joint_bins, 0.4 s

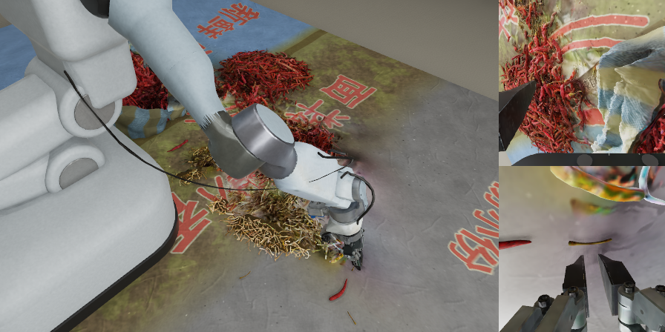R joints -60 32 -8 57 -53 6 -37, 275 -678 13, 11 -35 -93, 96 29 0, 14. L joints 45 -17 31 -108 30 -3 23, 379 218 202, 39 -43 -81, -65 49 -58, 101. Camera -344 -845 990, 51 48 -72, 69 -73 0

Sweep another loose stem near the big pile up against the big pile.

124 128 128 136 129 121 126 36 128 128 128 128 128 128 128 255
